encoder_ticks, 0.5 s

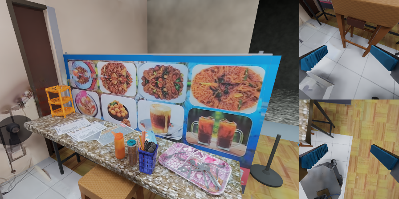R joints 159 -3 21 109 -106 75 46, 405 -611 155, 33 -12 -94, -36 -93 -1, 92. L joints -81 -95 98 -77 28 22 -25, 579 421 -158, 75 1 -66, -1 -100 -3, 91. Torso joints 556. Base. Head 0 19. Camera 134 0 722, 95 0 -32, 0 -100 -1
3853,2008,2289,3291,847,2905,2570,92,1122,966,3167,1177,2365,2301,1767,91,556,0,0,2048,2048,2263

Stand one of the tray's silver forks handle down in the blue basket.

3853,2008,2289,3291,847,2905,2570,91,1122,966,3167,1177,2365,2301,1767,91,556,23,5,2071,2048,2263
